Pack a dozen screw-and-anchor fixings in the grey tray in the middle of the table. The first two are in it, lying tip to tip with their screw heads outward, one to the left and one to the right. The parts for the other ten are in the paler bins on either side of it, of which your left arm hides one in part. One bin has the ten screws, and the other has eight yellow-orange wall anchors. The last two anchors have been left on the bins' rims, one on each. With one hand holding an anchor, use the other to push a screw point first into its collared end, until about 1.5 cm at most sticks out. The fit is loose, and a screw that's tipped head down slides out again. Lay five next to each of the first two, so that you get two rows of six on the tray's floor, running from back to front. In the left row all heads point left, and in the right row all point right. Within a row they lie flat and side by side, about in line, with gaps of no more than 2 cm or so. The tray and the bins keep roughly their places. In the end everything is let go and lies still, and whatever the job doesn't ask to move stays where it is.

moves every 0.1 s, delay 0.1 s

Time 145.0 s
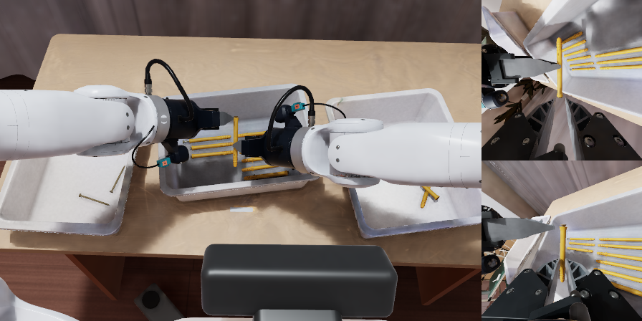C559 R496679367430558542572558539007e600601309 L492668376571556543430559540015e408581303

R499503501502496495494 L455500486480487502500
R497507502504493489494 L448511487473481504500
R494510505507487482494 L446515486473478505500
R492512505509483477494 L446516487474477506500e491498486
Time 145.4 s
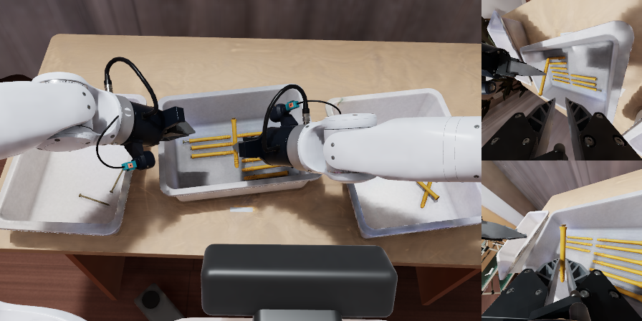C559 R496680367433562540574551544007e599599310 L476670370561570536423563510015e401577294

R490514508510478473494 L446518487475475507500
R488516507509474471494 L447518488477474508500
R487516509508473472494 L447520486478473510500
R487517508506471473494e444490516 L447522487479473511500
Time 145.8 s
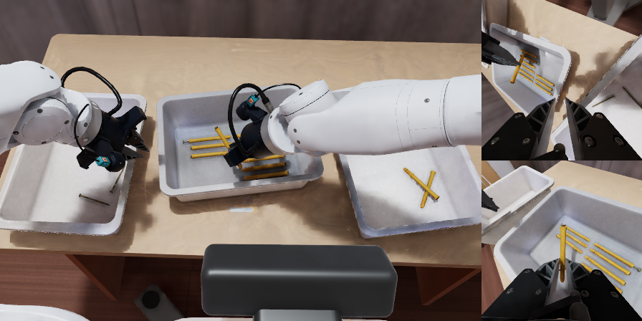C559 R493688369452583528566513574007e581592319 L450680363538590523424544452015e400576290

R488518508504470473494e439495512 L447522487482472512500e504502508
R487518508502470474494 L447524487484471513500e504506510
R487517508500468476494 L456523487486474512500
R487517509498468477494 L461521490489478512500
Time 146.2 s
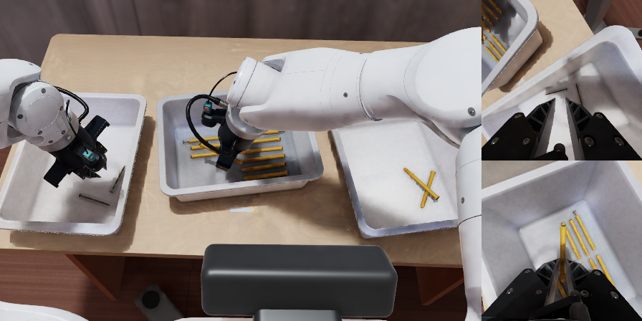C559 R490696372477596514528493596007e556591324 L428689357514599509447515416015e402576294

R489517507497473481494 L472517492492483509500
R488518504496476485494 L480515494495488507500
R492520502498487491494 L490508498498494504500
R493522500500496497494 L498503499
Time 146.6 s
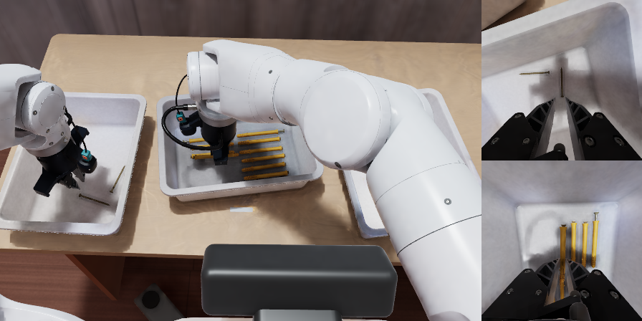C559 R487702375498600504490496599007e533599321 L418696354501600501466501406015e404578298

R498516497
R500509499
R499503500500500500514e504506501
R500502499500500500507e504504501
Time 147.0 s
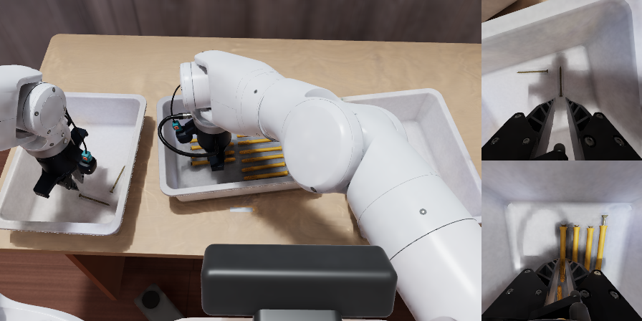C559 R486707375500600504487496599008e528606319 L417696354500600500467500406015e405578299

R499502498
hold
hold
hold
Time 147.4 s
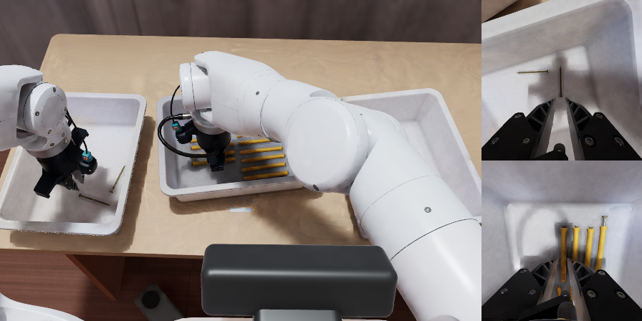C559 R486708375499600504488496599014e529607319 L417696354500600500467500406015e405578299

hold
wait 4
R500489500
R501479500500499499500
R511465502501491499500
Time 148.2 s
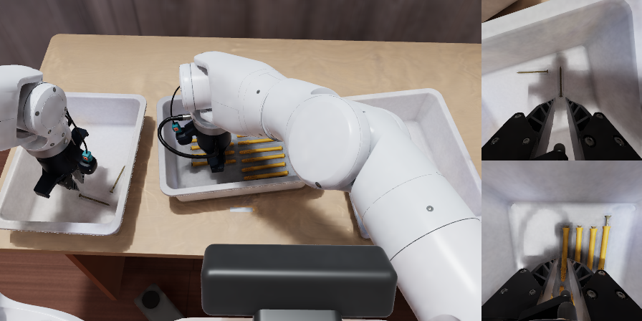C559 R486706374500600503487497599014e531604319 L417696354500600500467500405015e405578299

R520459501501483499500
R539459502502476498500
R552463500502471497500e545449505
R562470499501470497500e548457501
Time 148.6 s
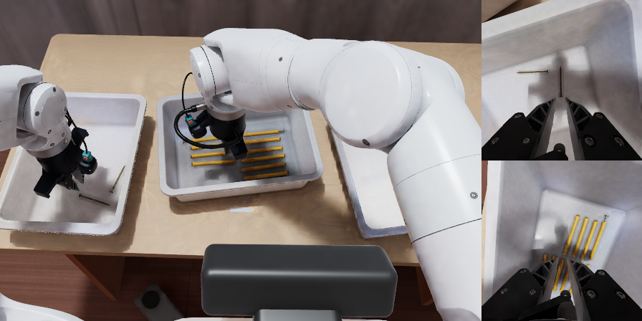C559 R497693373502600504458497591013e540587322 L417696354500600500467500405015e405578299

R561476497499470499500
R565482497500470497500
R565485497500470497500
R564489496500470497500
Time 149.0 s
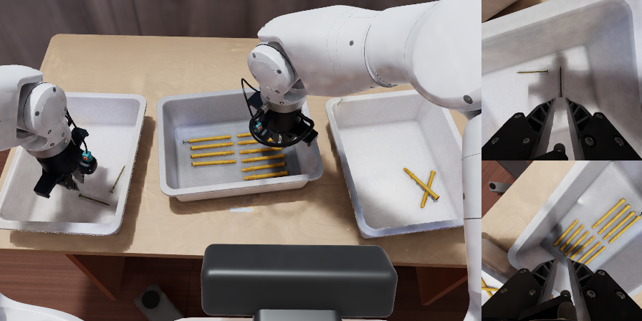C559 R522685370503600504421500561013e556572320 L417696354500600500467500405015e405578299

R565492496500471497500
R564496494499470497505
R564498494498471498505e543493487
R563501493498471498500e546499487
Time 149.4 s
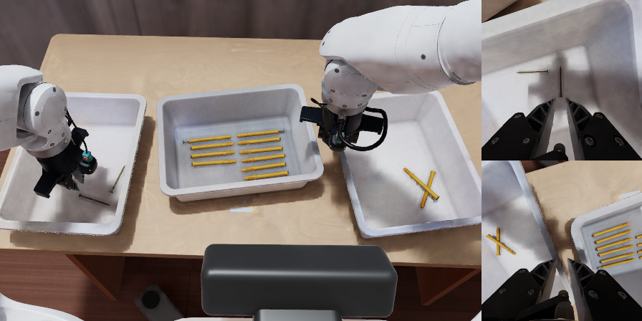C559 R548683368506600506402505518016e570565315 L417696354500600500467500405015e405578299

R563504493498471498500
R561509492498471498500
R560513493498472498500
R552518492498476498500
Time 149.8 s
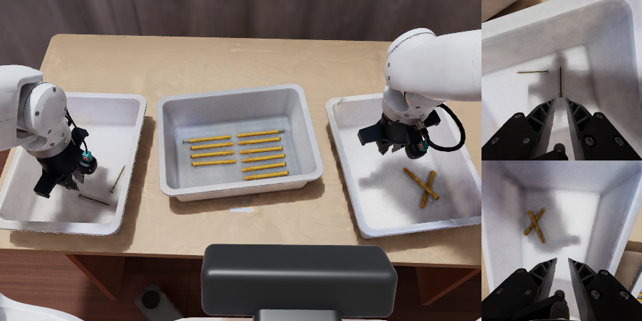C559 R574686366508599507405510471018e586567310 L417696354500600500467500405015e405578299

R545521493497479498500
R530520495498484499500
R520518497499488499500
R508510497499494500500
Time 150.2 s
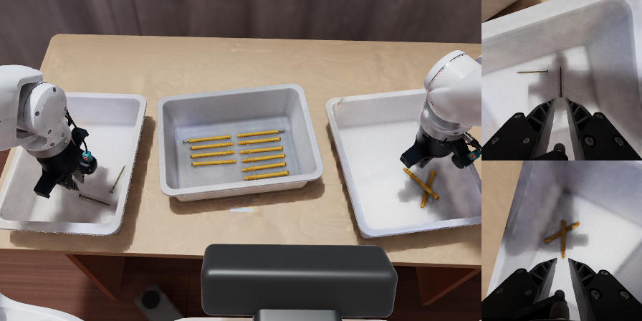C559 R590693364509599507418512444018e594571308 L417696354500600500467500405015e405578299

R503504498
hold
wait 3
R499509500500501500500 L500509500
R500518500500503500500 L500518500
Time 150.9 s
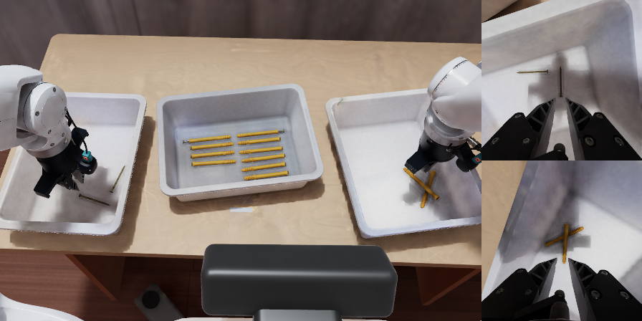C559 R591696363509599507420511442018e594573309 L417697354500600501467501405015e405579299

R500523499 L501523498499499500500
R500524499500502500500 L502524498
R500519499 L501519499
R499514499 L500513499
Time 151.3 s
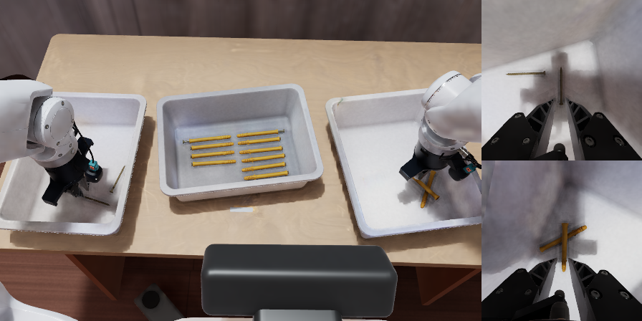C559 R592704363509599507417511445018e594579311 L418705354500600500468500405015e407583302

R499509501 L501508500
R499506500 L501506500
R499504500500499500482 L501503500500500499484
R499502501500499500482 L501501500500500500484
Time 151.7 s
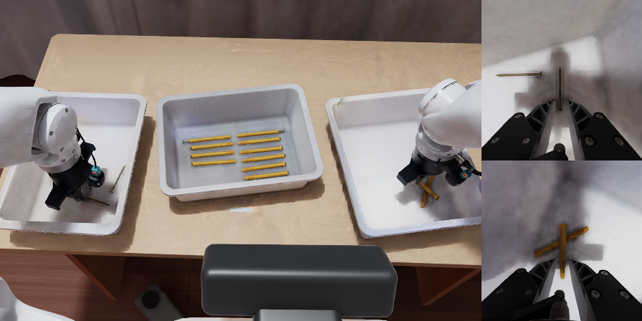C559 R592708363509599506417511445012e593582312 L417708354500600500468500405010e407585304

R499501501500500500494 L501501499500500500495
R499500500500500500494
R499493500500500500494 L500493499
R499485500 L501486499
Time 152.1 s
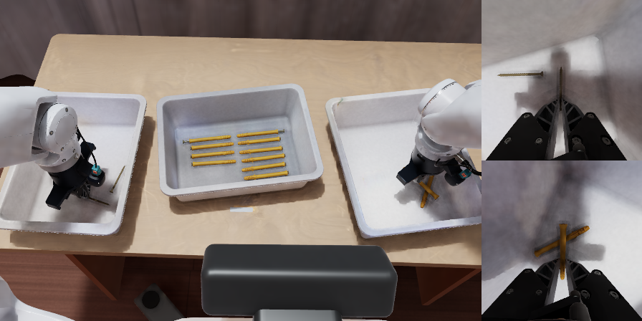C559 R591708363509599506417511445007e593581312 L418708354500600500469500405003e407585304

R500474501 L500475500
R500467501 L499469500
R500477503 L499479501
R500491503 L499493501
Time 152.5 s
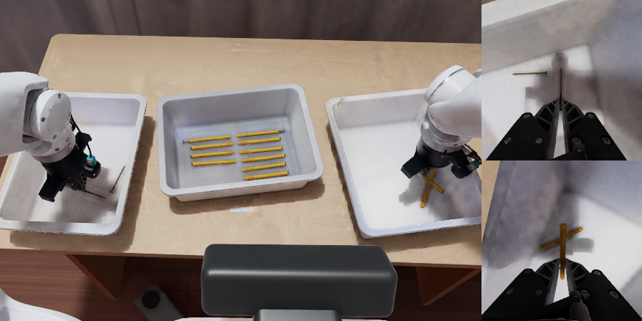C559 R591699363509599506417511445007e594576310 L418699354500600500469500405003e406580300

L499500498
L499500498
L499500498
L499500498
hold
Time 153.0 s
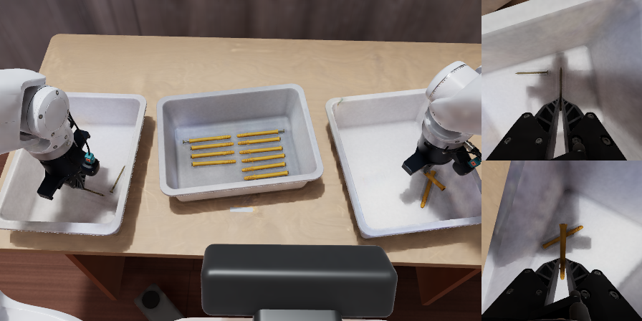C559 R591698363509599506417511445007e594574309 L418698354500600500469501405003e405579300

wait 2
R497495500501506502494
R493490500502512504494
R485486501503519507494
R479483501503525509494
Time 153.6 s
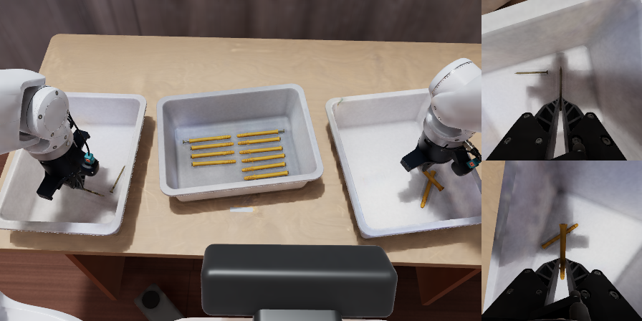C559 R589695363506600507410509456007e596573307 L418698354500600500468500405003e405579300

R473482501503530511494
R469483502503533513494
R466485502502534514494
R466486501500535514494
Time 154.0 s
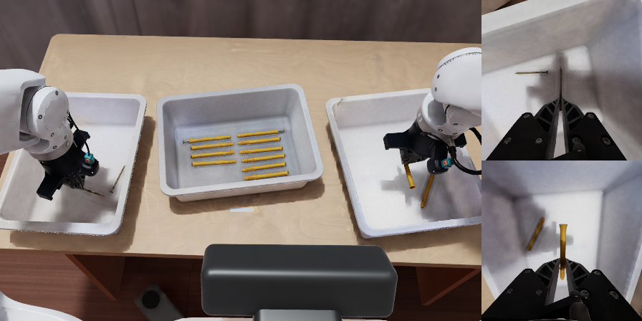C559 R578689363493599511400493502007e600571303 L418698354500600500468500405003e405579300

R466488500499534514494
R466489500498533514494
R465490500496533514494
R465491501495533515494
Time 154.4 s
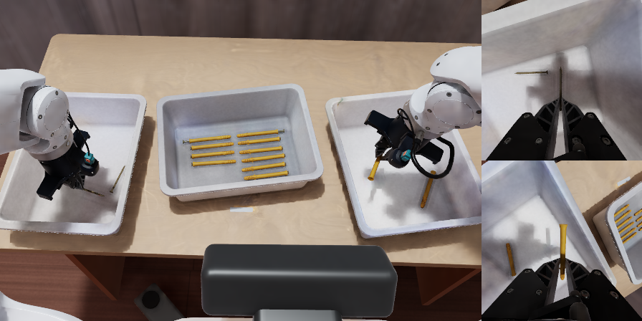C559 R564684363480597516418474551007e602570301 L418698354500600500468500405003e405579299

R465492500494533515494e511513495 L503491502501505498497
R466495497492533516494e513516496 L506481503503509495497
R463495497491533517494 L513468508506514492497
R465496497490532517494 L518460511507518490497
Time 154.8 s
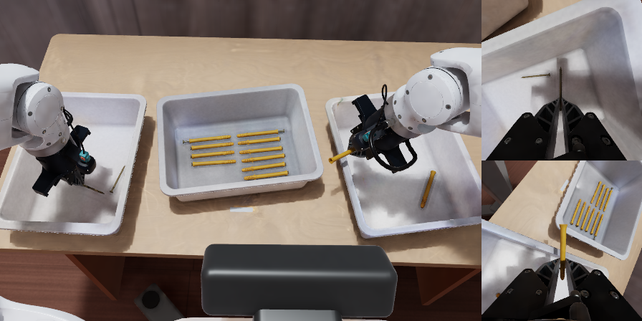C559 R549680364467592521461467586007e605574300 L420693355505600503459505409003e403577296

R464496497489530517494 L529454518510522489497
R465497497487530517494 L536454523513524489497
R464497497486530518494 L544458527515525488497
R465498497486529518494 L547463528516525489497
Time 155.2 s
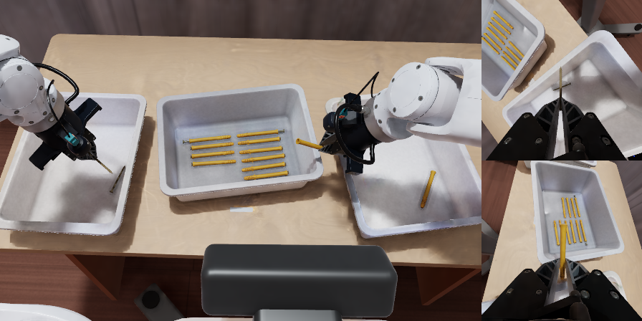C559 R534677364454585525512478597007e607580300 L432676361523597512434525429003e400573290

R465500496484528518494 L550469528517524490497
R465500496483528519494 L553473528518524491497
R465500496482527519494e501527504 L555479528518524492497e504510513
R465500495480526519494e499527504 L555482528519523492497e506513517
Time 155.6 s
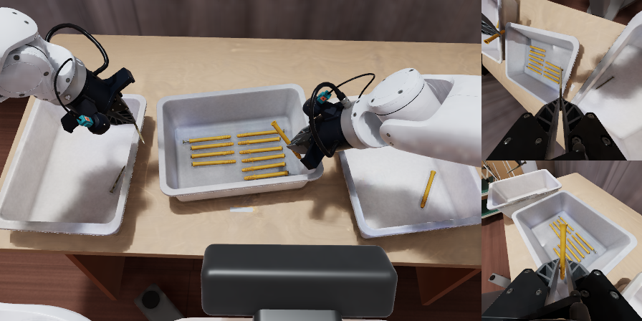C559 R519675365443577529554509583007e608588301 L453663373543587524420549466003e401573291

R464501495479525519494 L556486529520521492497
R463501496480523519494 L556489528521521494497
R465505497483518516494 L556492528522520495497
R468510499485514513494 L556494528523518495497
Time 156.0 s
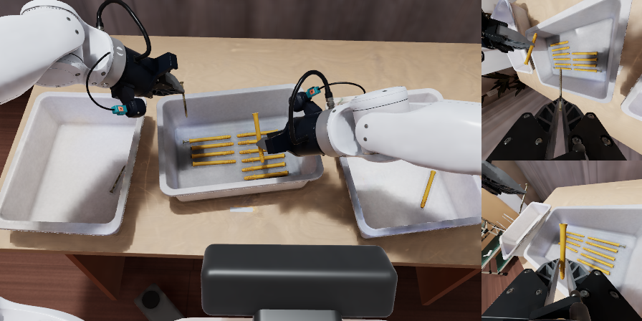C559 R505674365433567532572547552007e606597304 L475657385560573533421561510003e405578299

R474515502492507507494 L549500522519515496497
R479517503498501502494 L542505516515512497497
R488511501 L527512506508506498497e510516513
R494504499 L517517496e504514507
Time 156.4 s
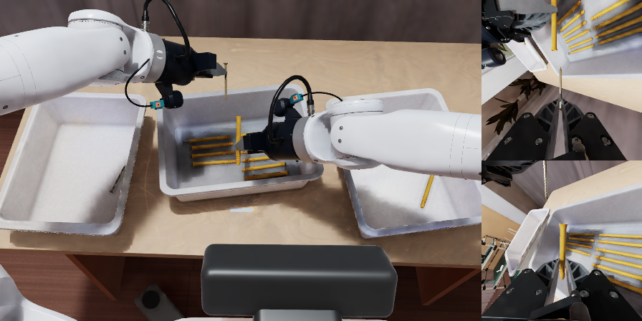C559 R496679366430564532571557540007e601602308 L493657394571559538429558541003e412582308

R498501500 L508512494
L504506494
L503502496
R499501499 L501502497
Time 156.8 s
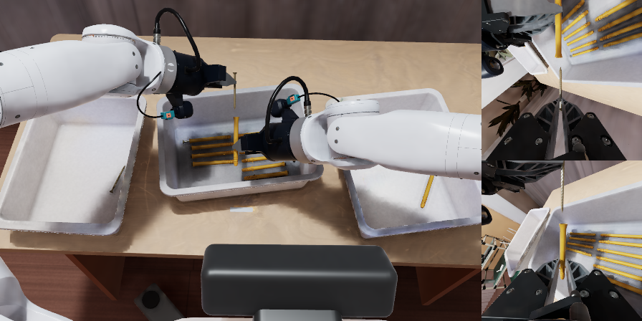C559 R496679366430564532571557540007e600603309 L496661392571559538430558542003e413585309

L500502498
hold
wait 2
L501501498
L500502497501499500497
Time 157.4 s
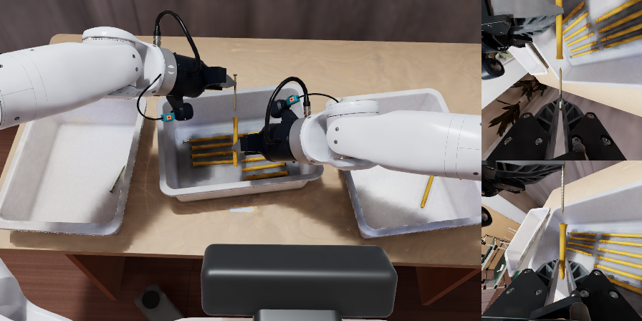C559 R495680366430564532571558540007e600603309 L496661391572559538430558542003e412586309

L500503497
L500504496
L500503496
L500502497
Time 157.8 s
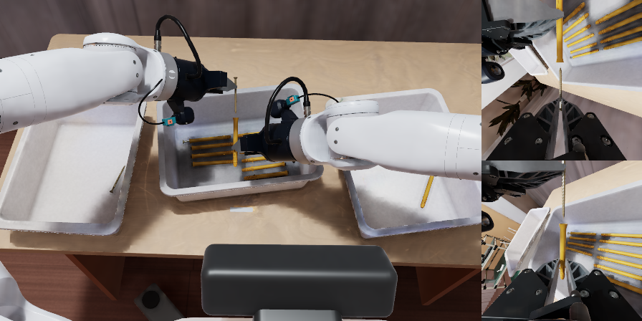C559 R495680366430564532571558540007e600603309 L497662390571558539430558542003e412586308

L500502497
L500502497
L499502497
L499502497
